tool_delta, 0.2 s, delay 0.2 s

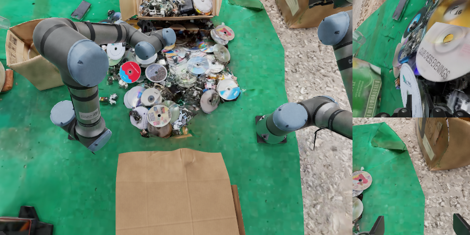R 543 688 660, 2 88 48, 100 0 -4, 88. L -276 1024 732, -77 57 28, 63 75 21, 20. Camera 1125, -1 95 30, 100 1 0

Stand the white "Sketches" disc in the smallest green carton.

L500499522500500500498
